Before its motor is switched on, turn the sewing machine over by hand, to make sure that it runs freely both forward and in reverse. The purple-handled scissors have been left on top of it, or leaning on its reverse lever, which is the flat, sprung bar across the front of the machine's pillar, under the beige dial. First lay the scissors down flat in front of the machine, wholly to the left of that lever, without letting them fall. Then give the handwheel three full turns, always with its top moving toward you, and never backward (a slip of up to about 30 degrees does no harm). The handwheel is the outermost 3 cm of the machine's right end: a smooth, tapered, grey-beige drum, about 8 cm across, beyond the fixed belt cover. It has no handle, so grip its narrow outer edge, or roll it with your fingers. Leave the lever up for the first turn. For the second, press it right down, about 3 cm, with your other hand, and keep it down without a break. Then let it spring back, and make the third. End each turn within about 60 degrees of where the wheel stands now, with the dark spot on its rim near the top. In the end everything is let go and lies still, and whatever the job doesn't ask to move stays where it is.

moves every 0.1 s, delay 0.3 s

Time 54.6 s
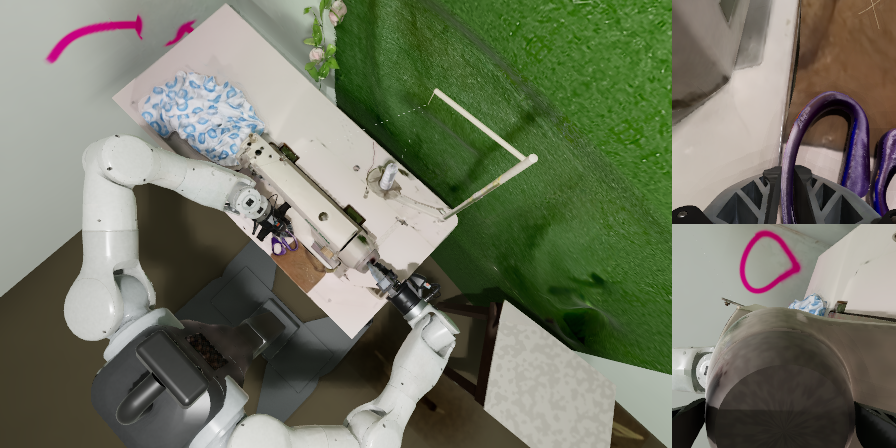C579 R524744268433504574526595519075e520713166 L463784296544584469437504422006e390664313

L499494504501500500506
L496490504e499488498
L493488503e496486497
L492486504
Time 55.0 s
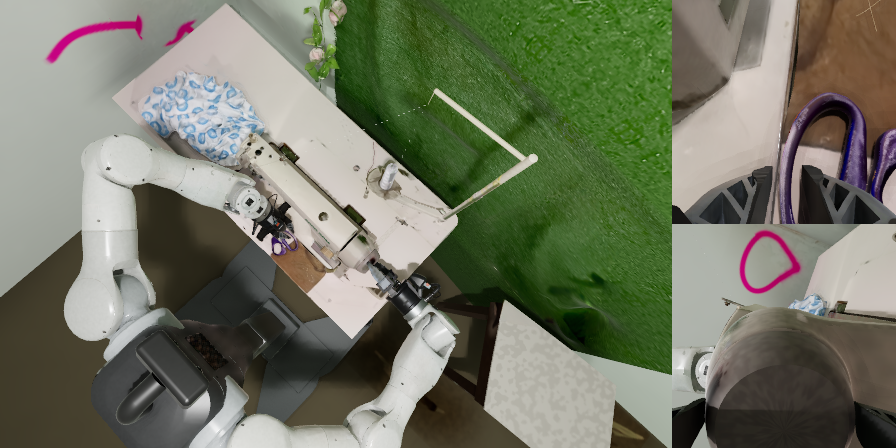C579 R524744268433504574526595519075e520713166 L462782296544584469437505422019e389662313

L492485505
L495491503
L498497501
hold
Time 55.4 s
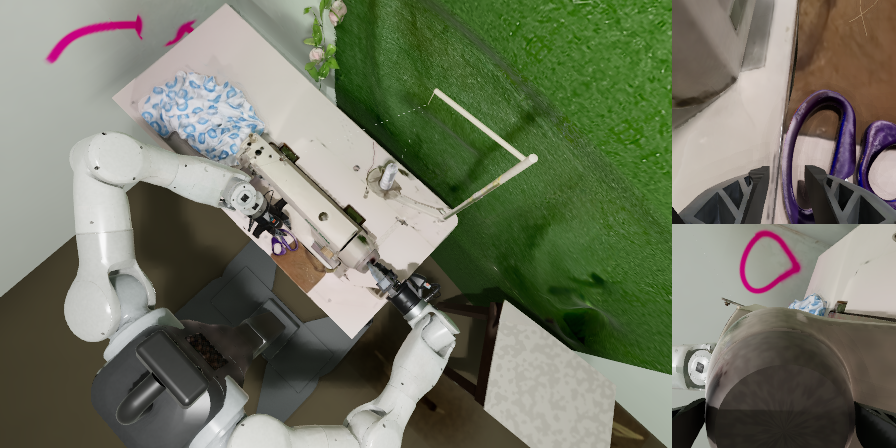C579 R524744268433504574526595519075e520713166 L459777298544585469437504422020e386658312

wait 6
R500499501513500487490 L499497492501494496495
R500499501525499473490 L499494484502489493495
R500498501532499465490 L502487472501483489490
R499498501536498462490 L509482468503479485492
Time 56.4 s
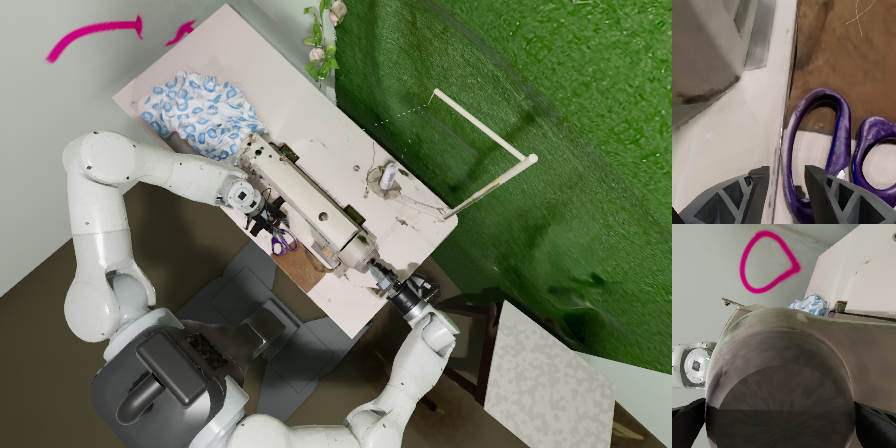C579 R525744268433503574539586532075e520714166 L459776297549583474442508419017e381658312

R499499501536498461490 L522477468502476484495
R499498501537498461504 L533473472502475484500
R498498501533499466500 L538476477502479486494
R498498501529499470490 L536482478501483488500
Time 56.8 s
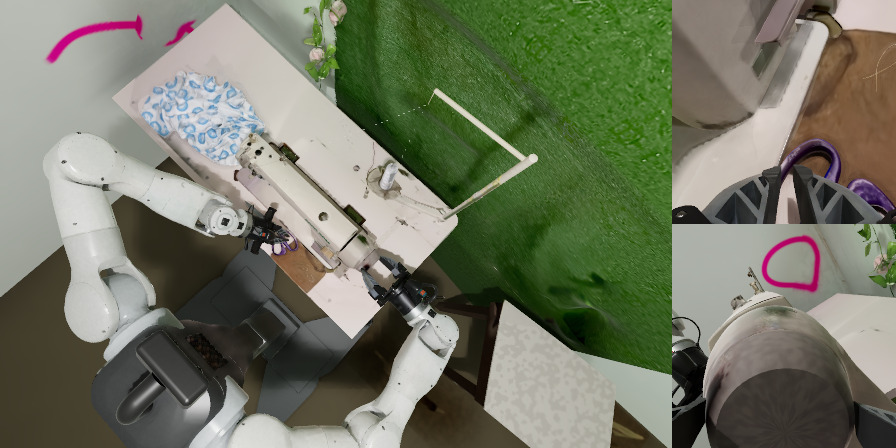C579 R525744268433504574570534562075e519714165 L464769288568573495470521407005e376662312

R500498499516499484514 L531493485500491493500
R501498497504499498506 L525503490e544499500
R504498495490500513500 L521503500e539489498
R506498494479501525500 L516501503
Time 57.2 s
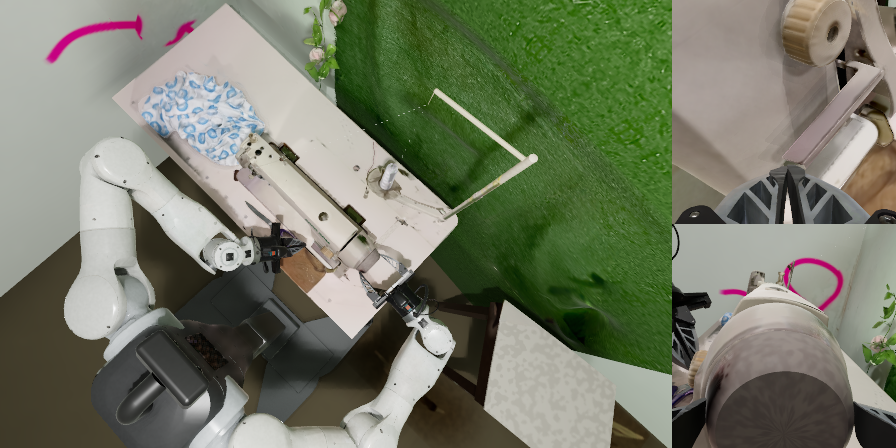C579 R525744268433504574571477566076e518715165 L480762281578561516499526403000e388670314

R505498496473502531500 L508501502
R504499498470502534500 L504500501e518490497
R503499499469502535500 Le521486496
R502499499468502535500 L501500502
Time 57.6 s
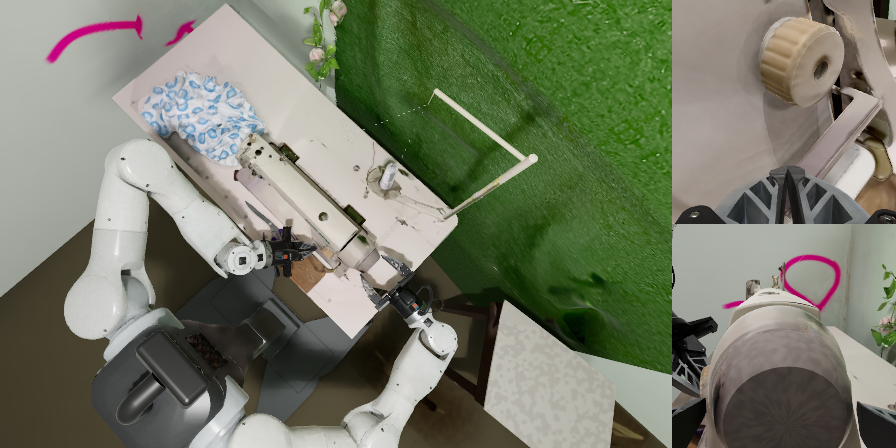C579 R526743266432503574573519566079e519715165 L485762282578561516499527404000e398668313

R501499501468502534500
R500499502469502534500 Le513491496
R497500503479501523500 Le518488495
R495501505489501512500
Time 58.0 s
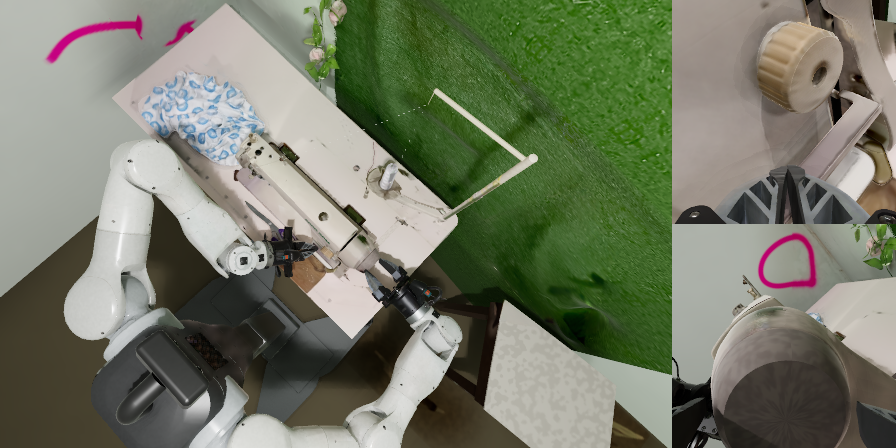C579 R526743267433503574541585534079e520713166 L485762282578561516499526404000e403665312

R495500504496500505489
R496501501500500501489
R498500500509499491493 Le517489494
R498500500519499481494e503494498 Le518488493
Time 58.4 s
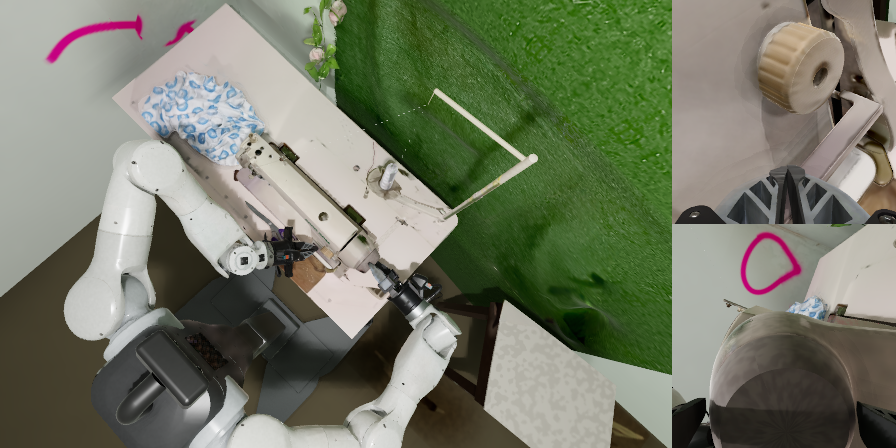C579 R525743268433504574527594520075e520713166 L485762282578560516499527404000e405663311

R497500501527498472494e502496497
R497499501531498465494
R497500501534498463504
R497500501536498461500 Le514492494
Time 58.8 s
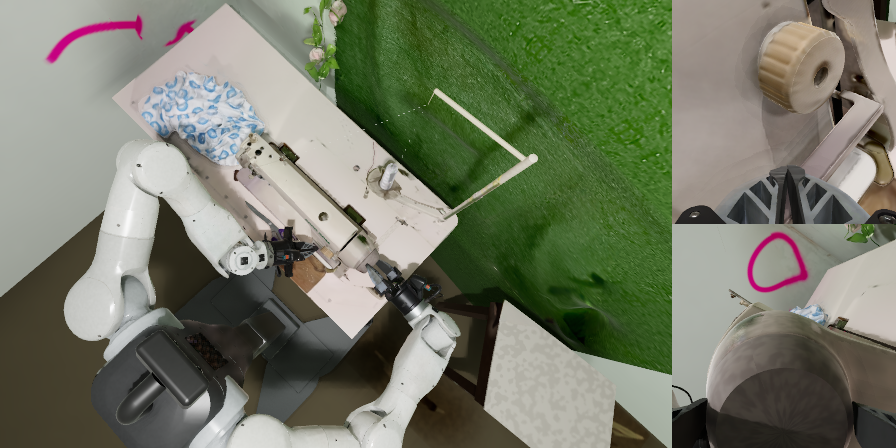C579 R525743268433503574550575543074e520713166 L485762282578560516499527404000e409660310

R497501501535499463500 Le515491493
R497501501533499465500
R498501501527499472500
R498501502523499477500
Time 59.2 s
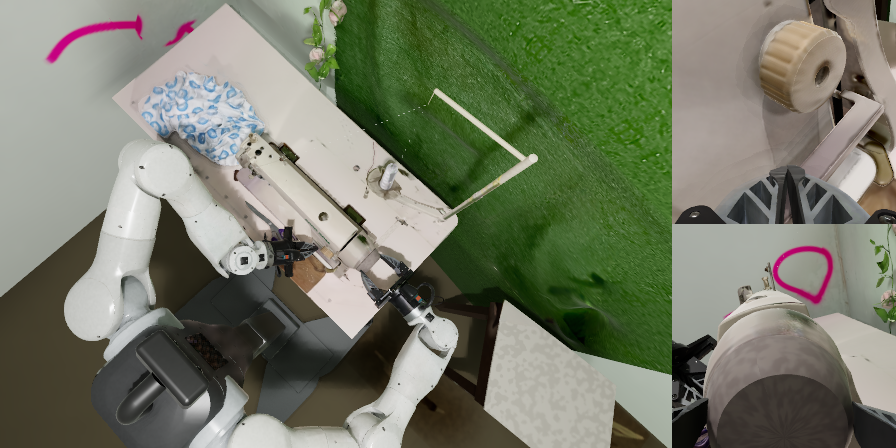C579 R525743268433504574574505567073e519714165 L485762282578560516499527404000e410659309

R500500500512500488514
R502500498503500499507 Le512493494
R504499495489501515505 Le512493494
R506499494476501528500
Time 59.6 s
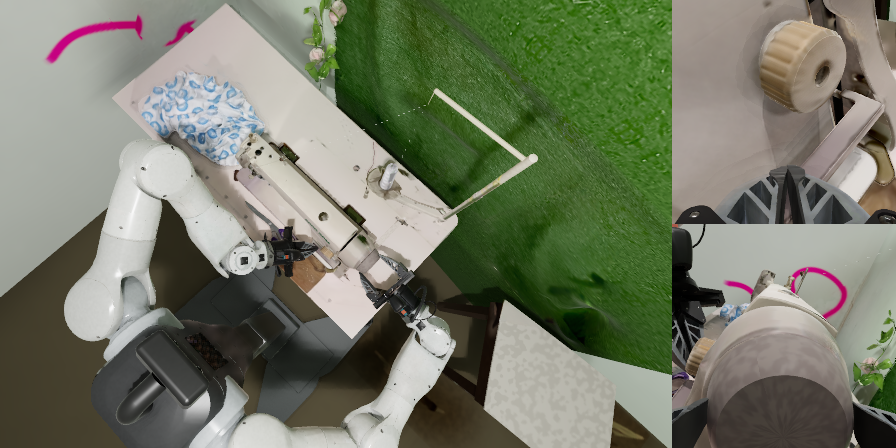C579 R525743268433504574566459563076e518715164 L485762282578560516499526404000e412658308

R504499495469501535500
R504498498466502538500
R502499498464502539500
R503498499464502539500 Le509495495
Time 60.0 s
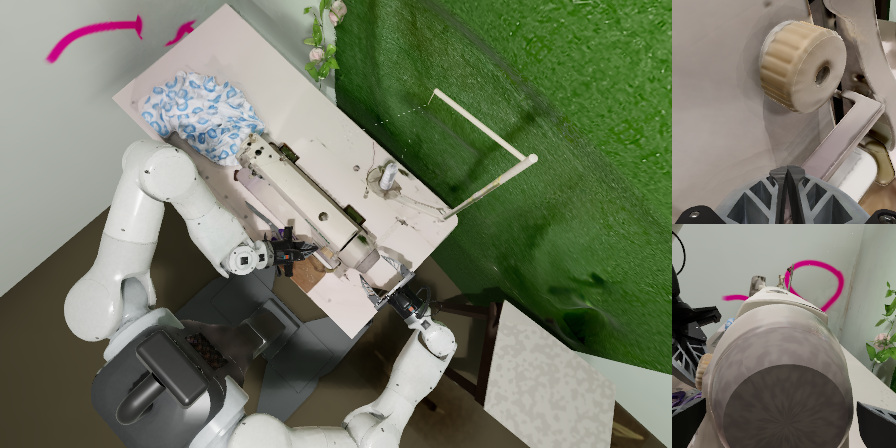C579 R526743267433503574574505567079e519714165 L485762282578560516499527404000e414657307

R502499501464502539500 Le510495494
R501499502464503539500
R497499504477502526500
R494500505489500513500
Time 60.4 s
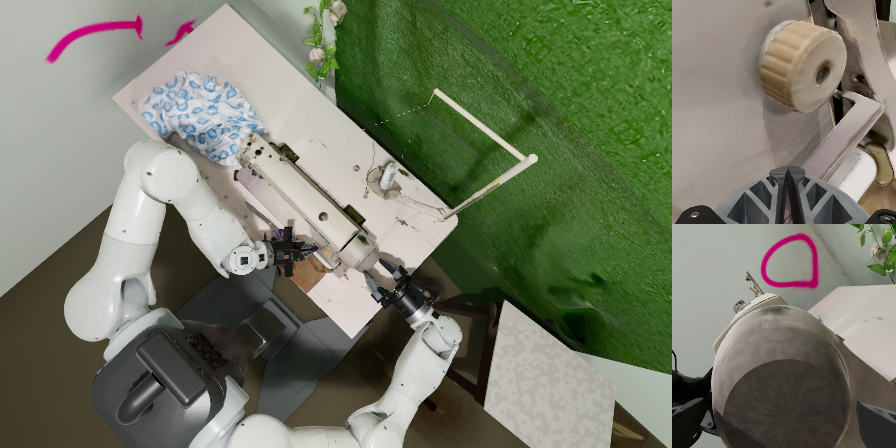C579 R526743267433503574543583535079e521712166 L485762282578560516499527404000e416656307

R495501504495500506489
R497501502499500501489
R499500500509500490493 Le508496495
R499500500519500480494 Le508496495
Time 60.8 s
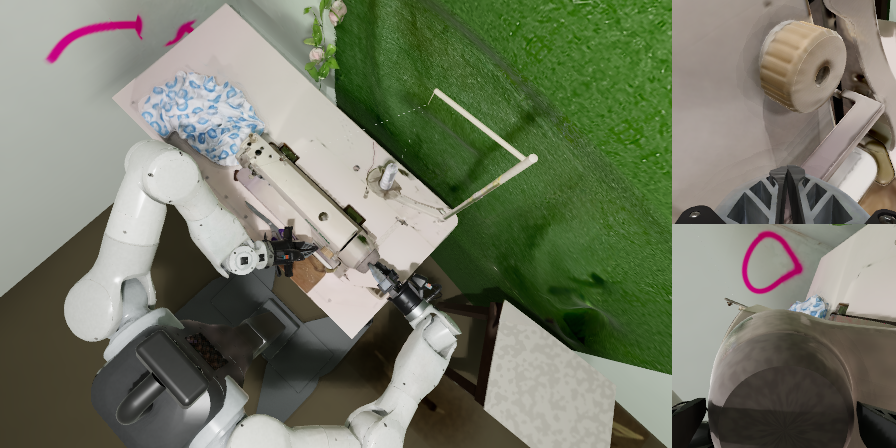C579 R525743268433503574526594520074e521712166 L485762282578560516499527404000e417655306

R499500500527499472494
R498500500531498466504
R498500501534498463500
R498500501536499461500
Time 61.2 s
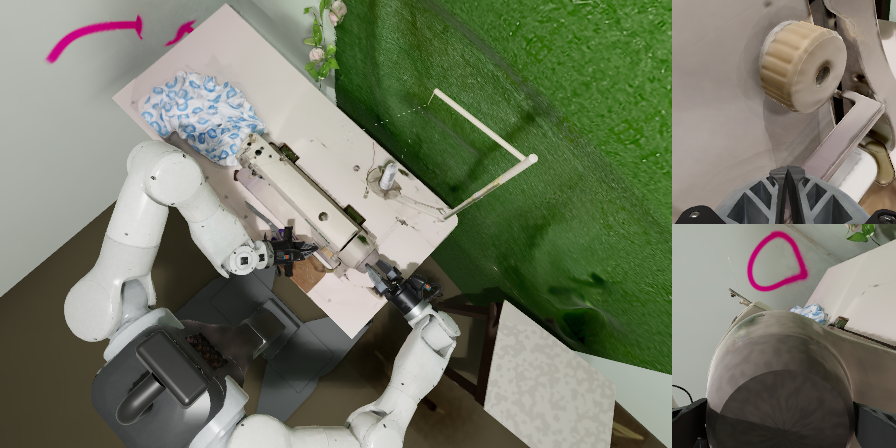C579 R525743268433503574555569547074e520713166 L485762282578560516499527404000e418654305

R498500501535499463500
R498500501533499465500 Le507497496
R498500501528499471500 Le507497495
R498500501523499477500
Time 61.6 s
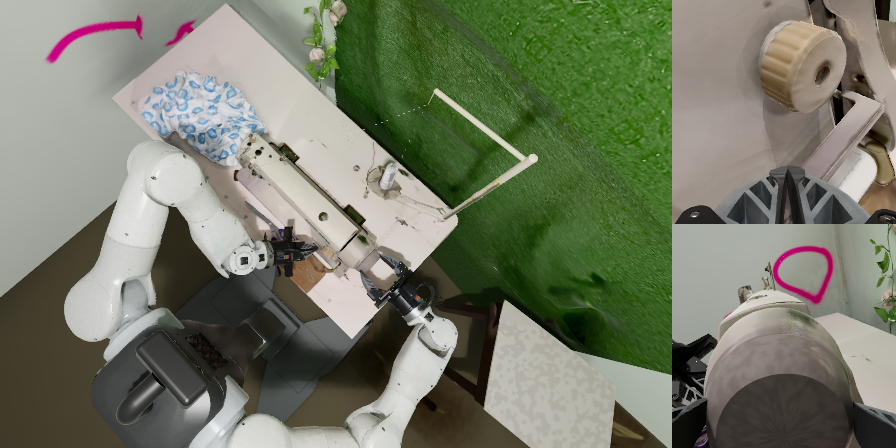C579 R525743268433504574574506567073e519714165 L485762282578560516499527404000e418654305

R500500500512499489514
R502499498503500499507
R504498495489501514505
R506498493476501527500
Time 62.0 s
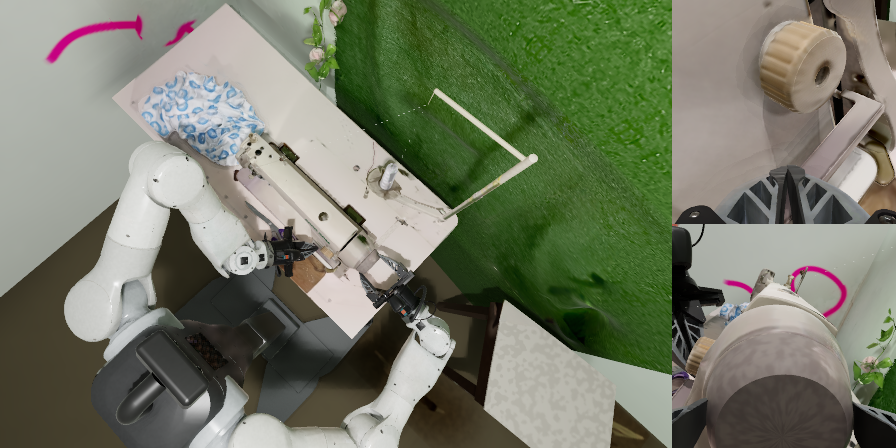C579 R525743268433504574566459563074e518715164 L485762282578560516499527404000e420653304

R506499495469502535500
R505498498466503539500 Le506498496
R502499498465502540500 Le507497496
R502499499464501539500
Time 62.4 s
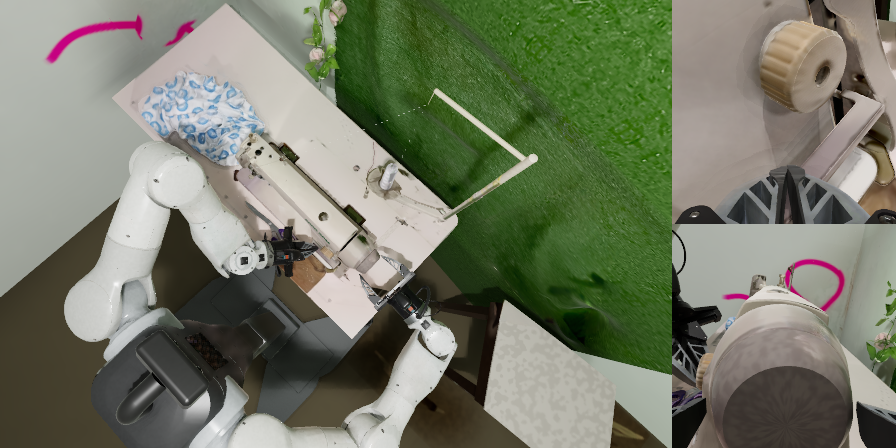C579 R526743267433503574574505567078e519714165 L485762282578560516499527404000e420653304

R501499501464502539500
R500498503465502540500
R497500503477501526500
R496500506488501512500
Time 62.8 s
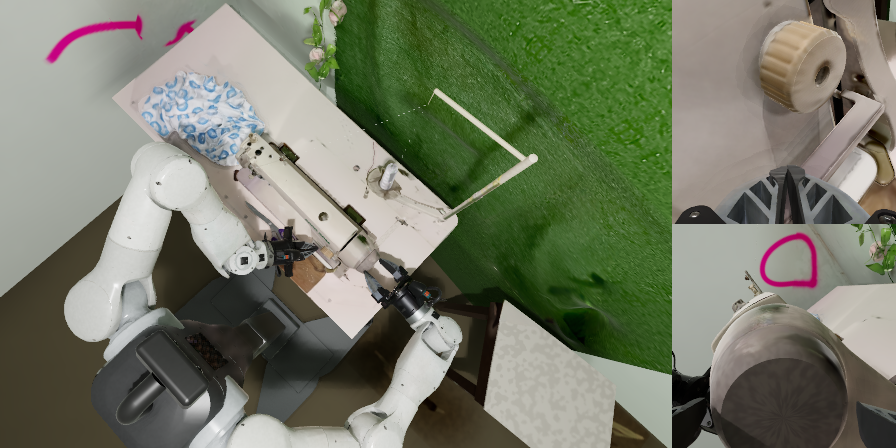C579 R526743267433503574542583535078e521712166 L485762282578560516499527404000e421653303

R495499504495500505489
R497500502499500502489
R498500500509500491493
R498500500519499480494 Le506498496
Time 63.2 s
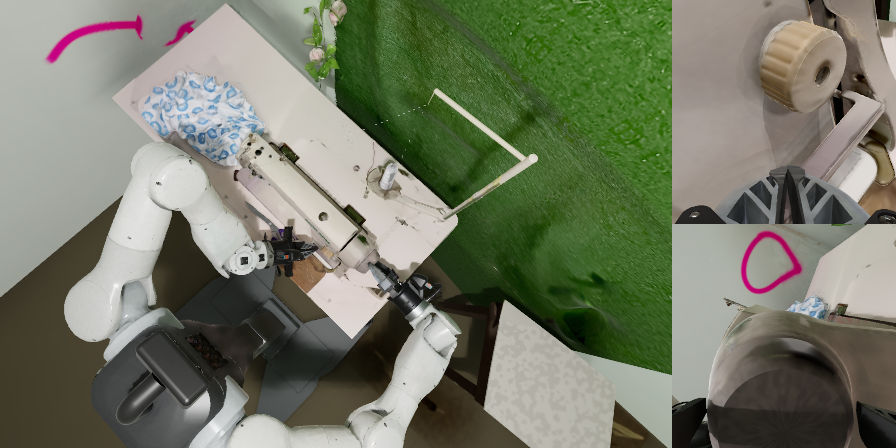C579 R525743268433504574527594520075e521712167 L485762282578560516499527404000e422652303

R498500500527499471494 Le506498496
R498501501531499466504
R498501501534498463500
R498501501536498461500
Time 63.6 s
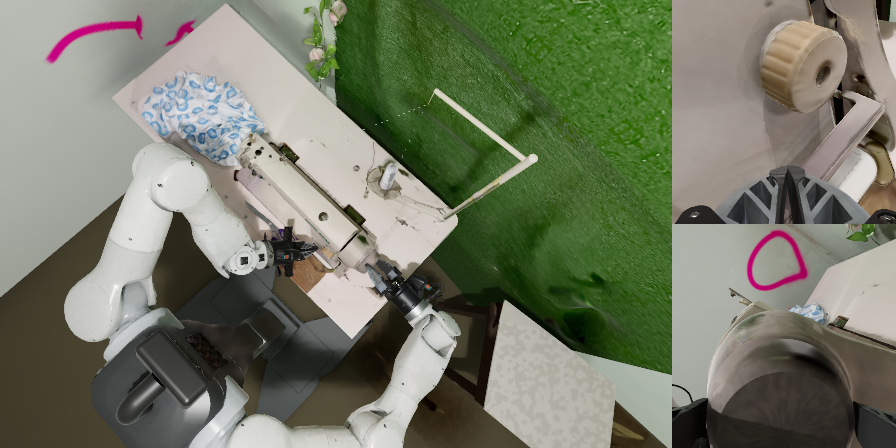C579 R525743268433503574555569547074e520713166 L485762282578560516499527404000e422652302

R498501501535499463500
R498501501533499465500
R498501501528499471500
R498500502523499477500
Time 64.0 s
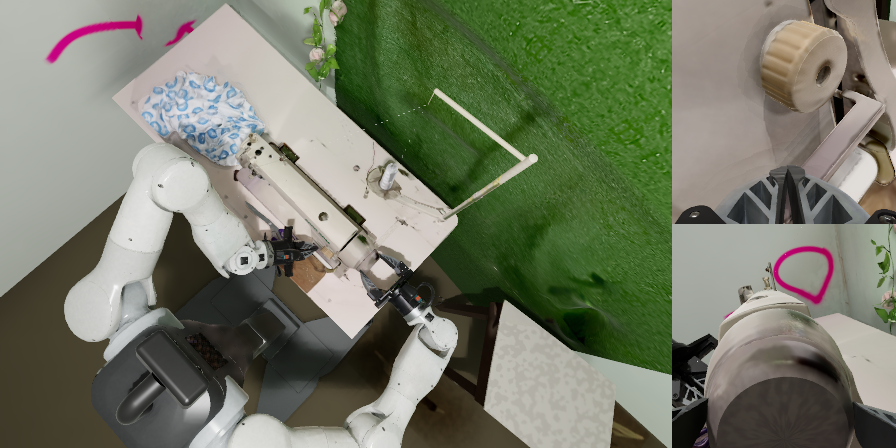C579 R525743268432504574574505567074e519714165 L485762282578560516499527404000e422652302

R498500502512500489500
R498500502
R498500502
R498500502
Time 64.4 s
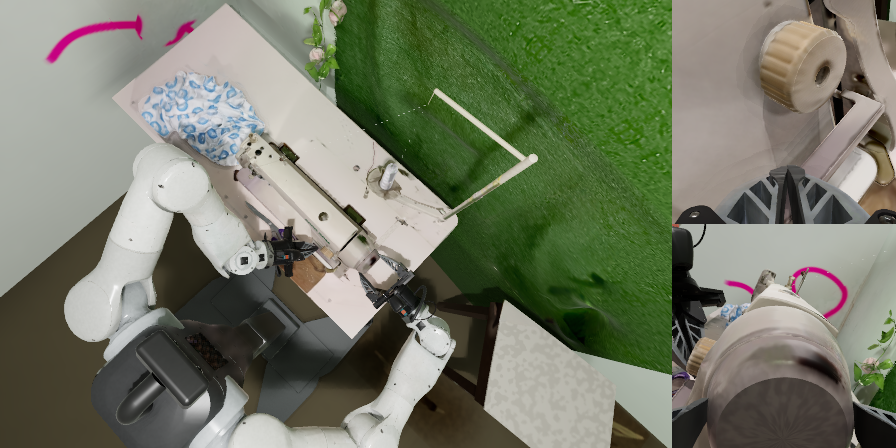C579 R525743268432504574566459563074e518715164 L485762282578560516499527404000e423652302

R498499502
R498499502
R498500502
R498500502
R500500500501500501514 L499503499
R502500498501500501506 L498507499
R504499495489501515500 L498513499
R506498494476502528500 L498516499
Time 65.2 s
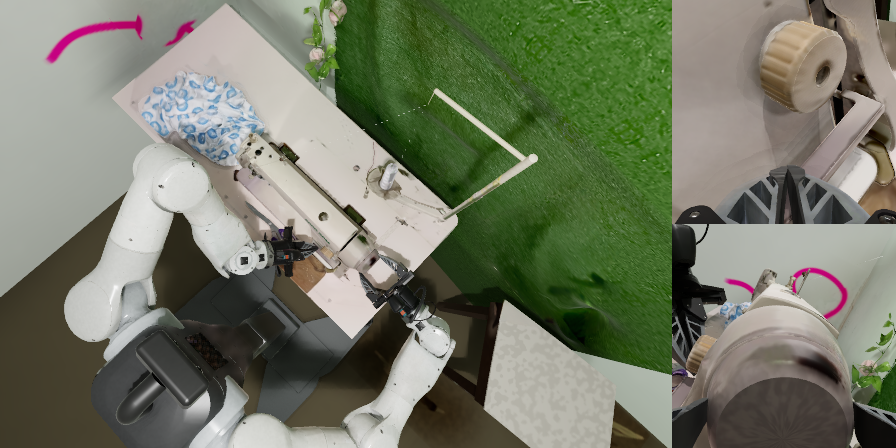C579 R525744268432504574566458563076e518715164 L485763282578560516499527404000e423653302

R505499495469502534500 L499517499
R504498497465502538500 L500516500
R503498498464501540500 L500516502
R503498499465502540500 L501515502e511511496
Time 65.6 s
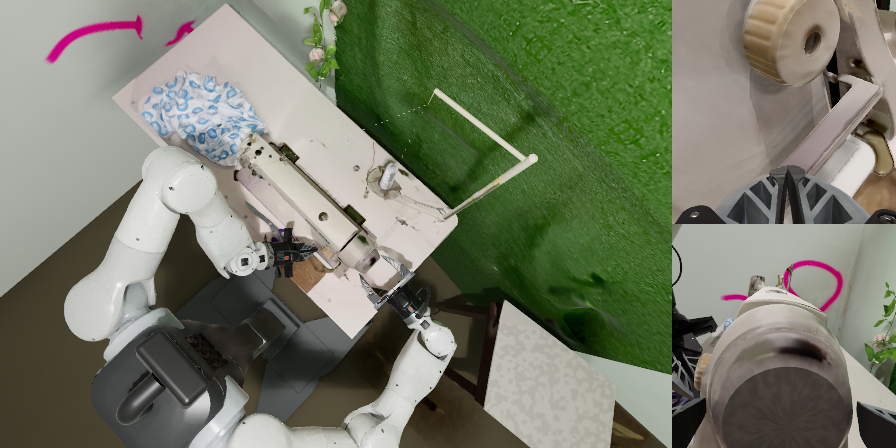C579 R526744266433504574574515566079e519714165 L485769281578560516499527404000e426658302

R501498502465503540500 L501512502e511508494
R499500502464502540500 L500509502
R497500503476501526500 L500507502
R496500506488501512500 L500506502
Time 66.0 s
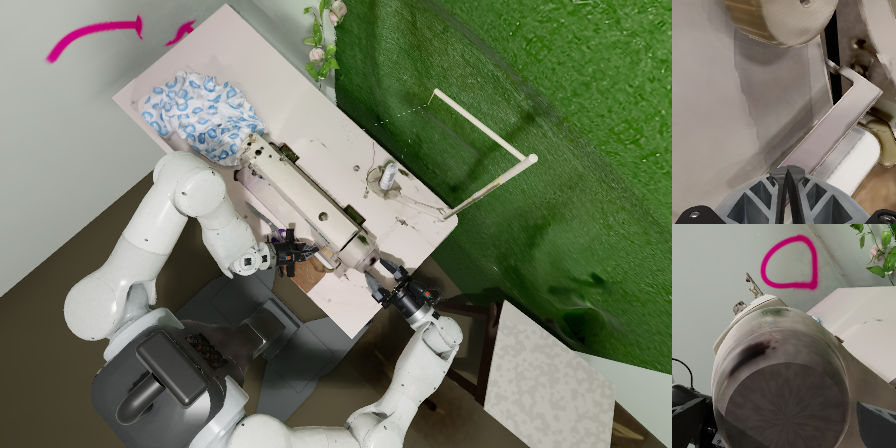C579 R526743267433503574549577541079e520712166 L486773282578560516499527404000e428661301

R496500504495500505489 L500505501e508502495
R497500502499500502489 L499505501e510502493
R500500500500500500500 L500500500500500500500
R500500500500500500504 L500500500
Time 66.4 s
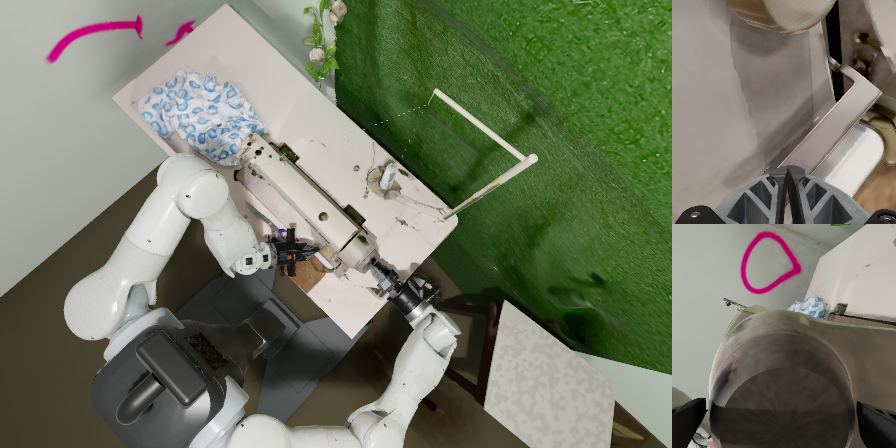C579 R525743268433504574527594519075e521712166 L486773282579559516500526403000e430662300

L500500500
L499499500
L499499500
L499499500
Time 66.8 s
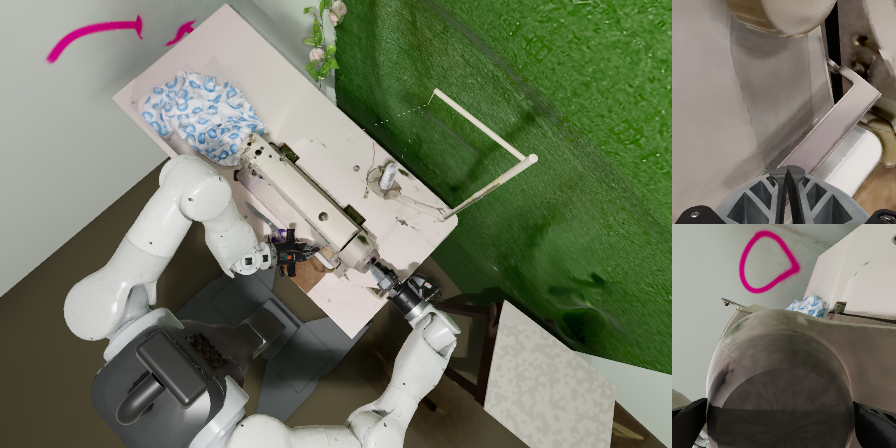C579 R525743268433504574527594519076e521712167 L486773282579559516500526403000e430661299

L499498500
L498498500
hold
hold
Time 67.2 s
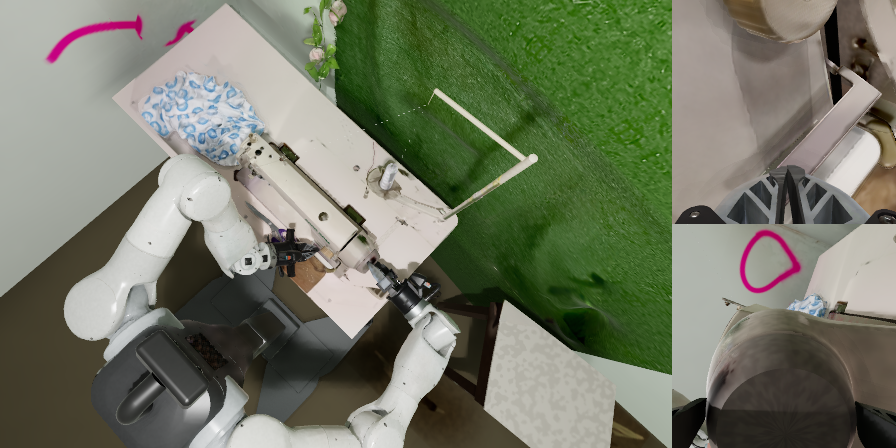C579 R525743268433504574527594519077e521712167 L486772282579559516500526403000e430660299

L499502501
L499504501
L499506502
L499507502
L499507502
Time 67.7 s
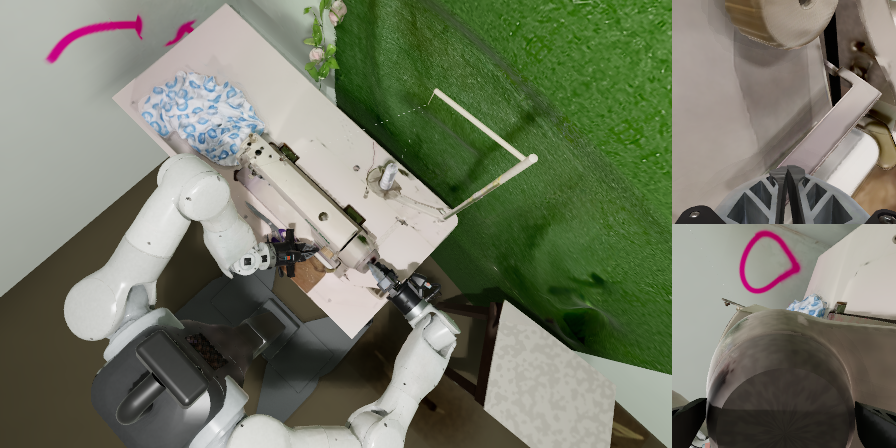C579 R525743268433504574527594519077e521711167 L486772282579559516500526403000e430660299

L499506502
L498505502
L498504501e504501497
L498504501e504501497
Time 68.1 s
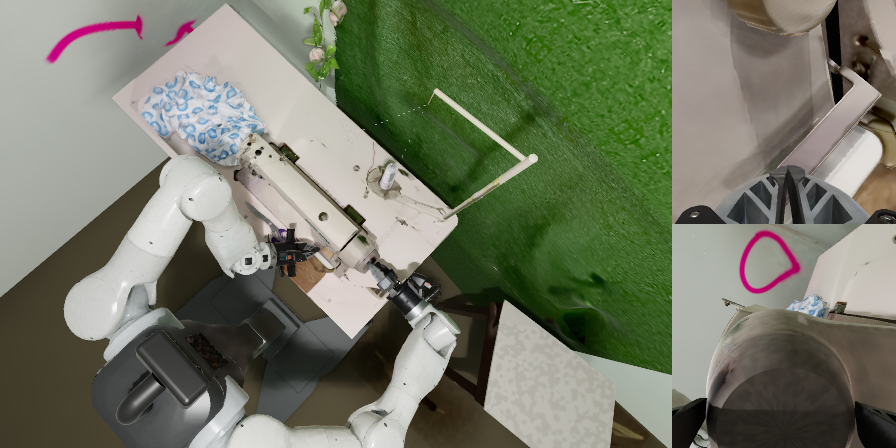C579 R525743268433504574527594519077e521711167 L486773282579559516500525403000e431662299

L498504501
L498504501
L498504501
L498504501
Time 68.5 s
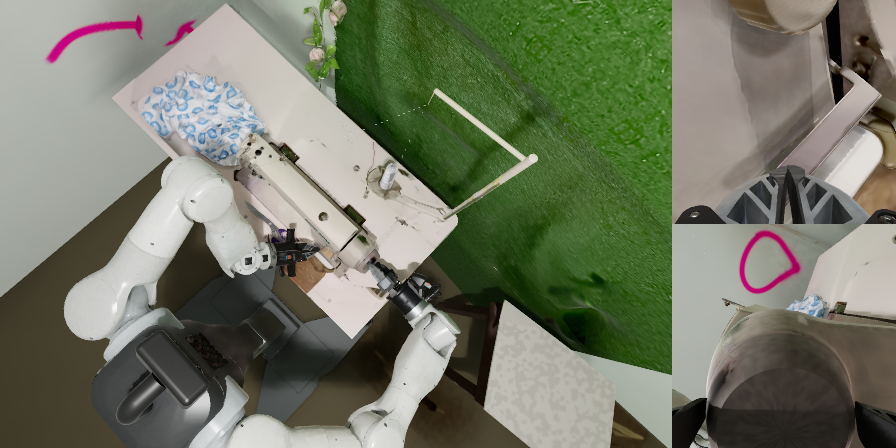C579 R525743268433504574527594519077e521711166 L486773282579559516500525403000e431662299

L498504501
R499500500512499487491 L498504501
R498500500525499474491 L498504501
R498501499532498466494 L498504501
R498501500535498462494 L498504501
R498501500536498461494 L498504501
R498501500536498461504 L498504501
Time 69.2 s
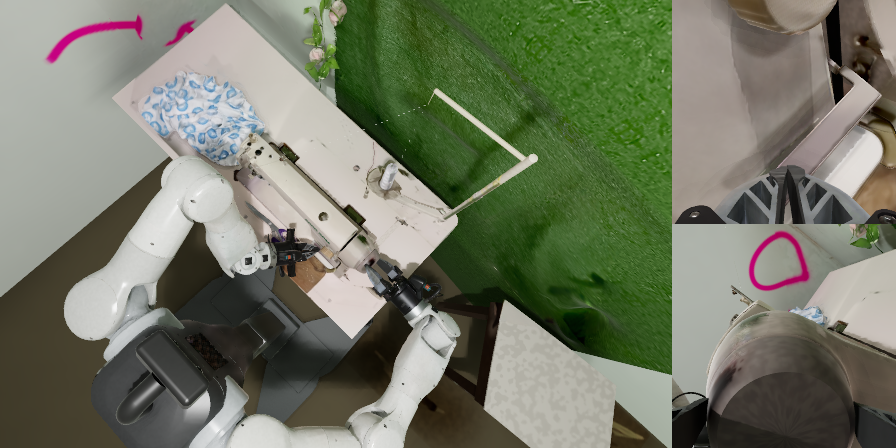C579 R525743268433503574560561552074e521712166 L486773282579559516500525403000e431662299

R498501500532499465500 L498504501
R498501501528499470500 L498504501
R500501499515499484514 L498504501
R502501497503500497507 L498504501
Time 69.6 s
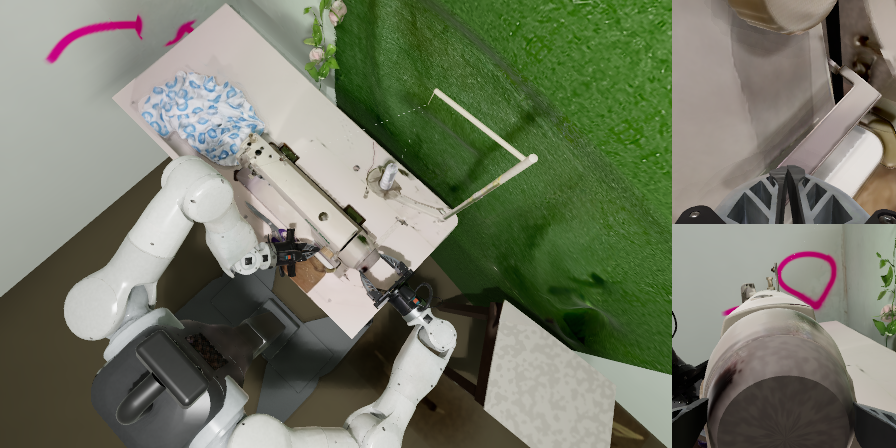C579 R525743268433503574574496567074e520713165 L486773282579559516500525403000e431662299

R504501495489501512505 L498504501
R506502493478501524500 L498504501
R505502495472501530500 L498504501
R504500498469501534500 L498504501
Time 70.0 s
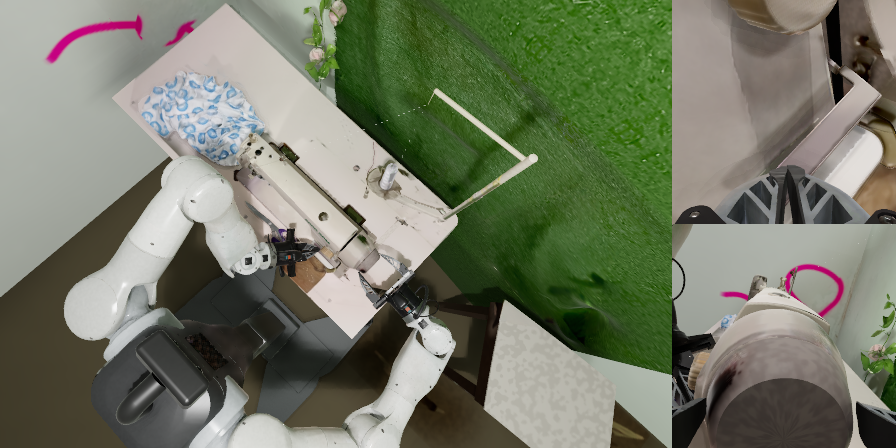C579 R526743267433503574574495567079e519714164 L486773282579559516500525403000e431662299

R502499499468501535500 L498504501
R502499500468502535500 L498504501
R500499501468502534500 L498504501
R499500502469501534500 L498504501
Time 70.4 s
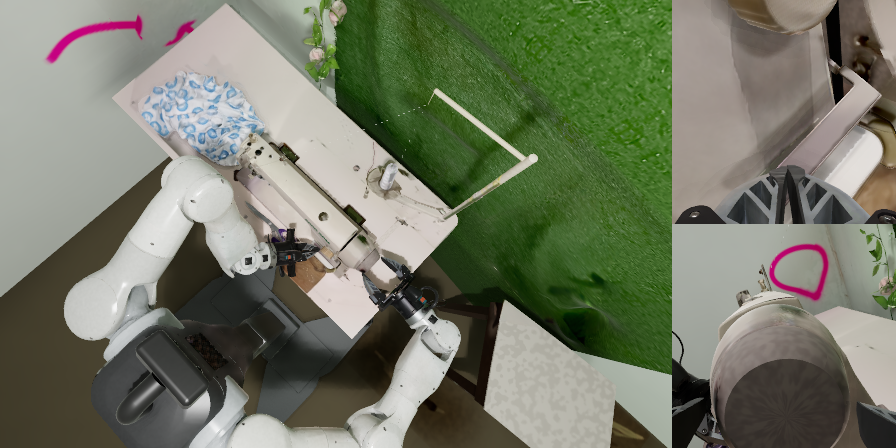C579 R527743266432503574564553556079e520712165 L486773282579559516500525403000e431662299

R496499504480501523500 L498504501
R494500507490501511500 L498504501
R494500505496500505489 L498504501
R496501502499499502489 L498504501
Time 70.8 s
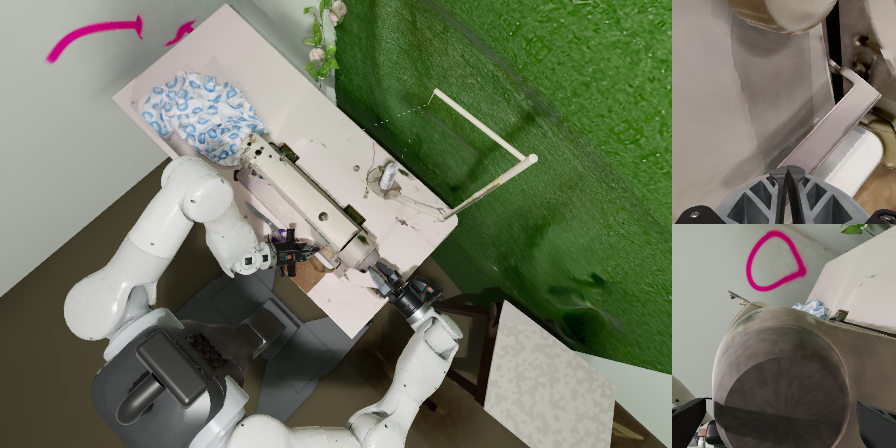C579 R526743267433503574530592523079e521711166 L486773282579559516500525403000e431662299

R498501501509499490493 L498504501
R498501501519499479495 L498504501
R497501501527498470495 L498504501
R497501501532498464495 L498504501
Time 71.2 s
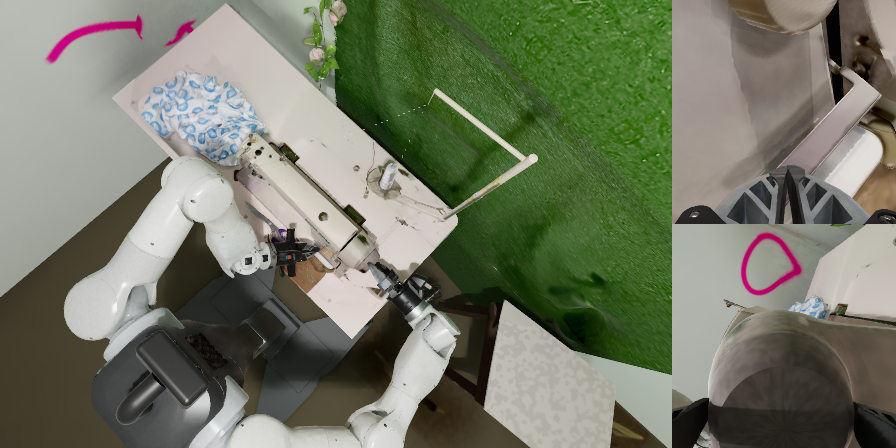C579 R525743268433503574537588530073e521712166 L486773282579559516500525403000e431662299

R497501501535498461505 L498504501
R497501501537498460500 L498504501
R497501502535498462500 L498504501
R497501502534498464500 L498504501
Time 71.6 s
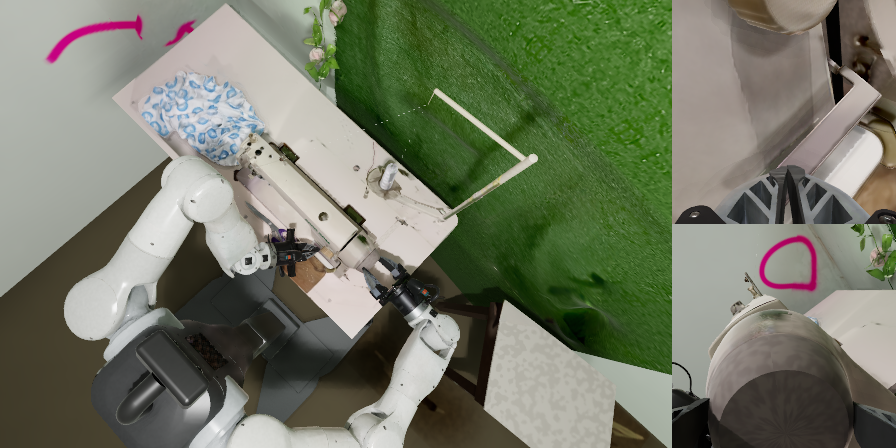C579 R525743268433503574571532563073e520713165 L486773282579559516500525403000e431662299

R497501502529499469500 L498504501
R497501502524499475500 L498504501
R499501500512499487514 L498504501
R501501498502500498507 L498504501
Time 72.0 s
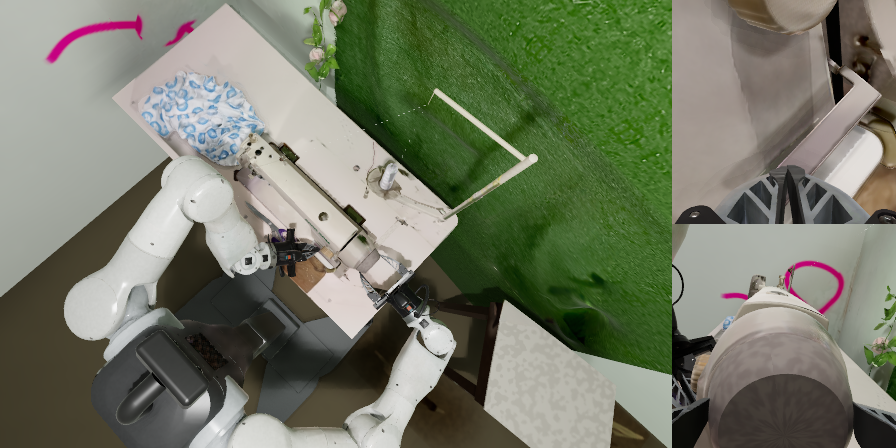C579 R525743268433503574569469565073e519714164 L486773282579559516500525403000e431662299

R504501496487501514505 L498504501
R506501494475501528500 L498504501
R505501495468501535500 L498504501
R504500498464502539500 L498504501
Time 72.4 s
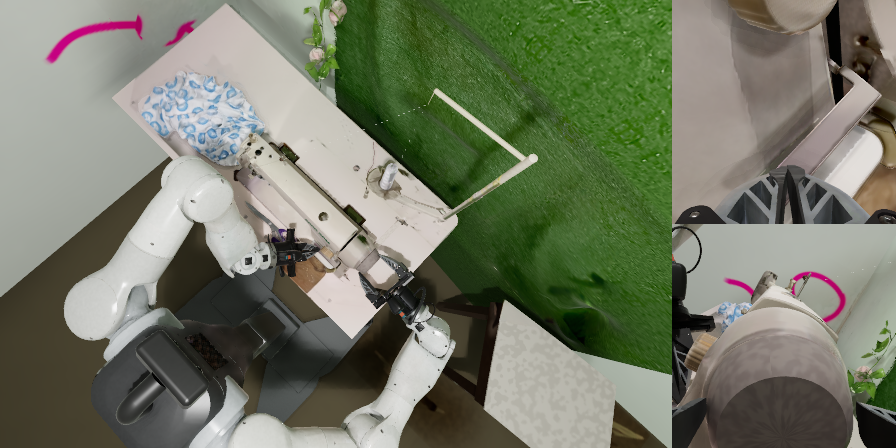C579 R526743267433503574571473565079e519714164 L486773282579559516500525403000e431662299

R502499499463502541500 L498504501
R502499499463501540500 L498504501
R501500501462501541500 L498504501
R500498503463502541500 L498504501
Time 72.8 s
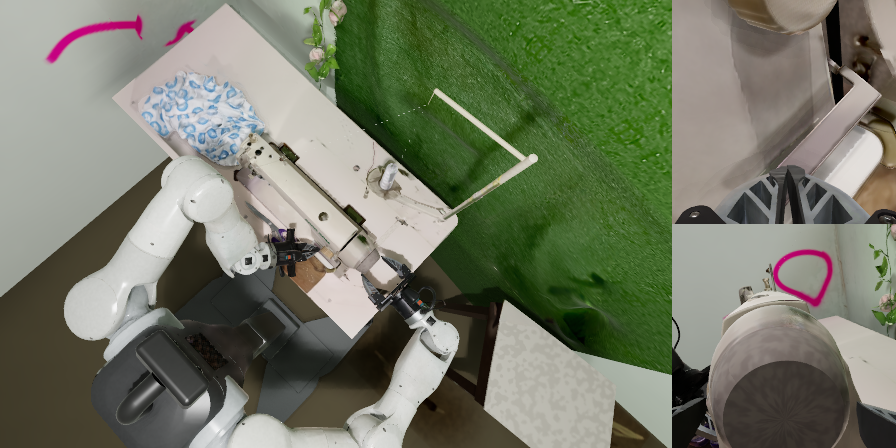C579 R526743266433502574568542560079e520712165 L486773282579559516500525403000e431662299

R496499505476501527500 L498504501
R494500507488500513500 L498504501
R494500506495500505489 L498504501
R495500503499500501489 L498504501
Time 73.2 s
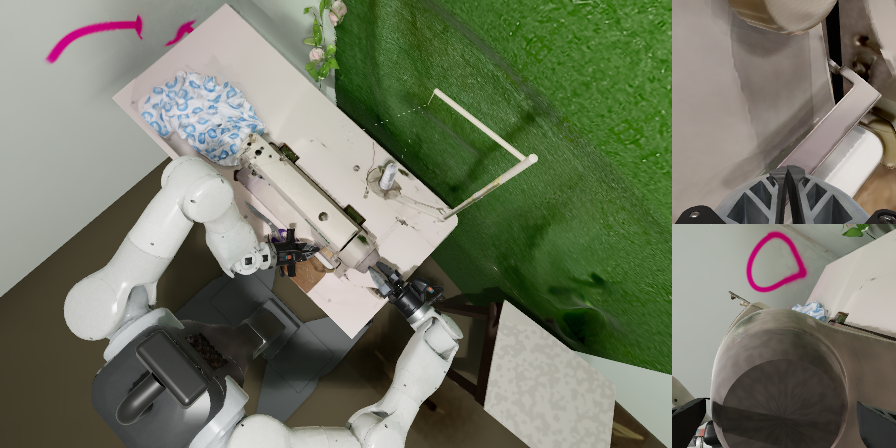C579 R526743267433503574530592524079e521711166 L486773282579559516500525403000e431662299

R498500501510500490493 L498504501
R498501500520499479495 L498504501
R498501500527498470495 L498504501
R498501501532498464495 L498504501
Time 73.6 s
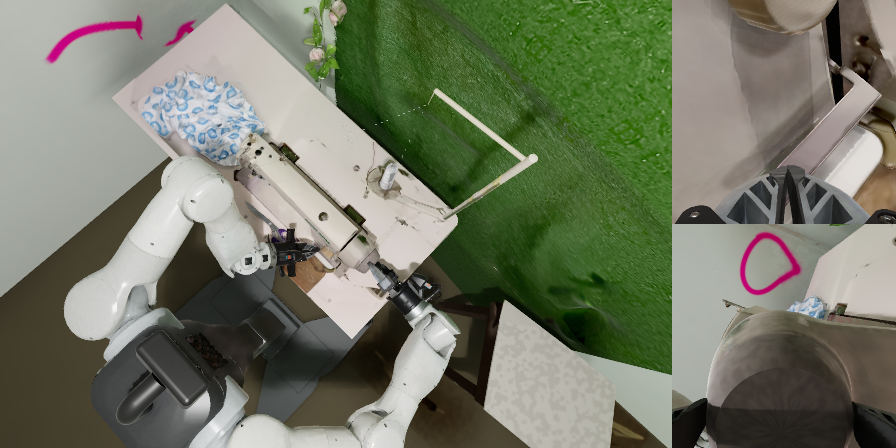C579 R525743268433503574533591526073e521712166 L486773282579559516500525403000e431662299

R497501501535498461506 L498504501
R497501501537498460500 L498504501
R497501501535498462500 L498504501
R498501501533499464500 L498504501
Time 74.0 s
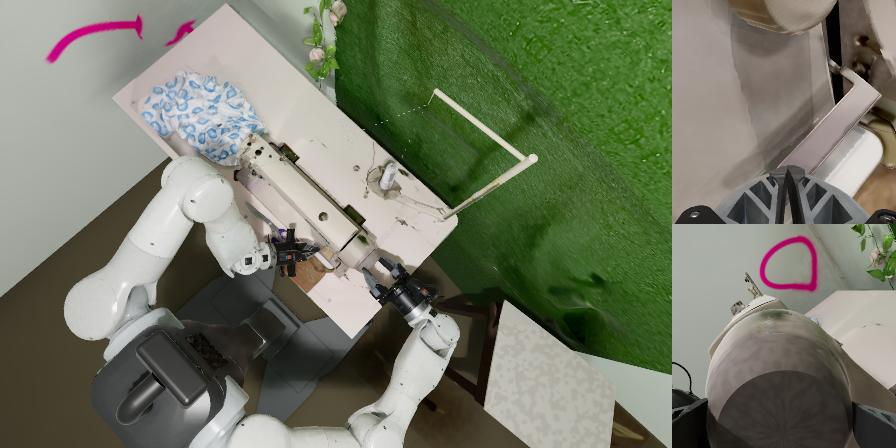C579 R525743268433503574568542560072e520713165 L486773282579559516500525403000e431662299

R498501501529499469500 L498504501
R498501501524499475500 L498504501
R500501500512499487514 L498504501
R502501498502500498508 L498504501
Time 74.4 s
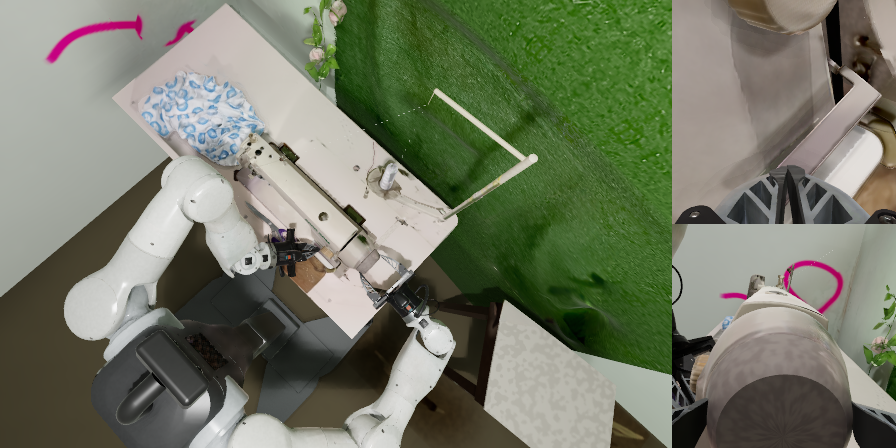C579 R525743268433503574568463563072e519714164 L486773282579559516500525403000e431662299

R504501496487501514505 L498504501
R506501494475501528500 L498504501
R505500495468501535500 L498504501
R504499498464502539500 L498504501
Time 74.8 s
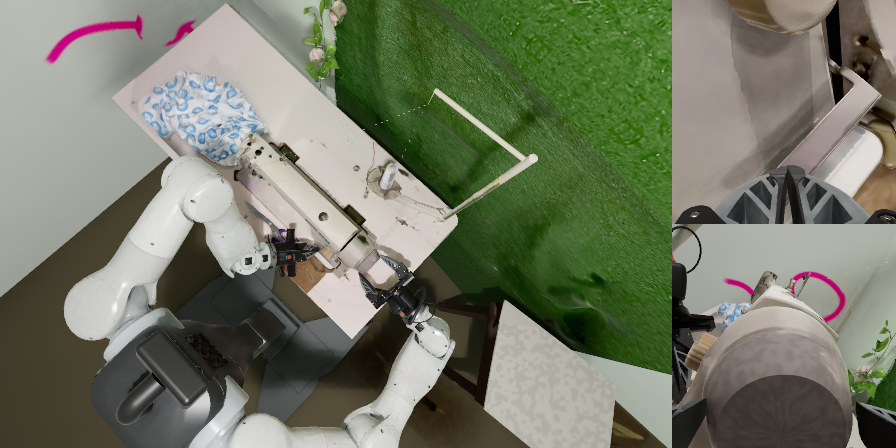C579 R525743267433503574569466564078e519714164 L486773282579559516500525403000e431662299

R502499499463501540500 L498504501
R502500499463501541500 L498504501
R500499501463502541500 L498504501
R498499503463502540500 L498504501
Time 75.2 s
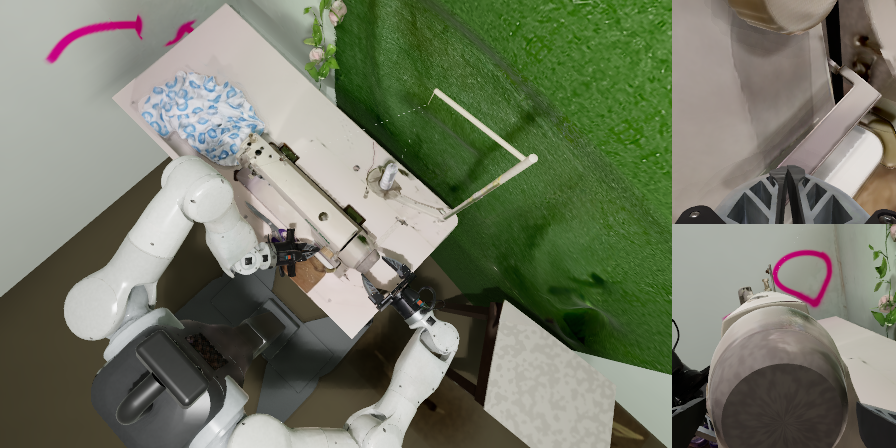C579 R527743266433503574564552556078e520712165 L486773282579559516500525403000e431662299

R496500504476501526500 L498504501
R494499506488500513500 L498504501
R494500505495499506489 L498504501
R496500503499500502489 L498504501
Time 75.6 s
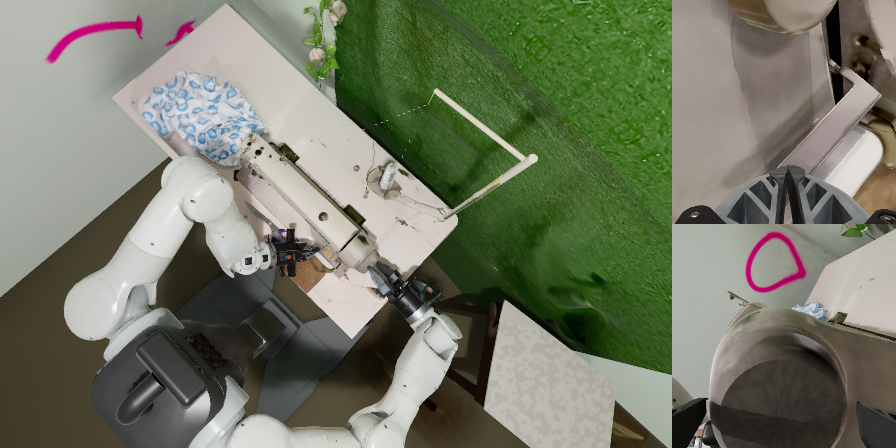C579 R526743267433503574531592524078e521711166 L486773282579559516500525403000e431662299

R499500502510500489494 L498504501
R499500502520499478495 L498504501
R498500502527498470495 L498504501
R498500502532498465495 L498504501
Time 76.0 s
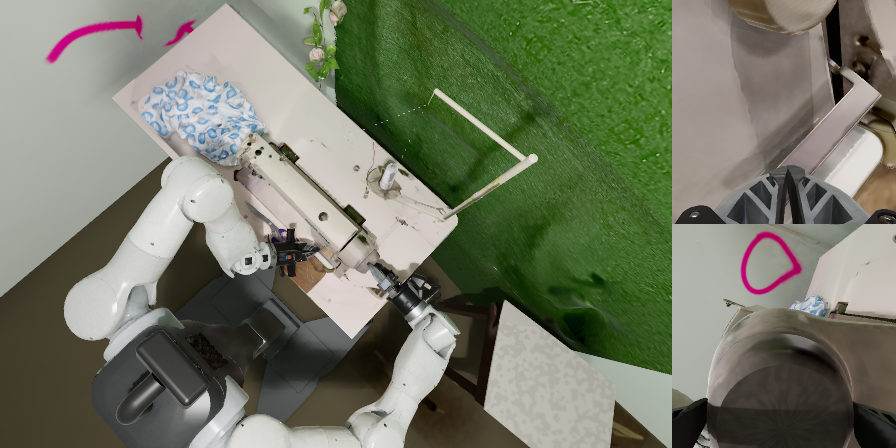C579 R525743268433503574532591526073e521712166 L486773282579559516500525403000e431662299

R497500502536498461505 L498504501
R497500502538498459500 L498504501
R497500502535498462500 L498504501
R497500502534498464500 L498504501
